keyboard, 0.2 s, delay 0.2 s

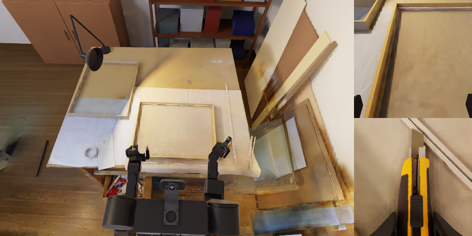R 333 1310 575, 41 78 47, 75 1 -67, 35. L -239 1228 544, 3 36 93, 100 0 -3, 99. Camera 1330, 0 85 53, 100 -1 0

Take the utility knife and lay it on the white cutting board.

R> a3 r24 w1 x35
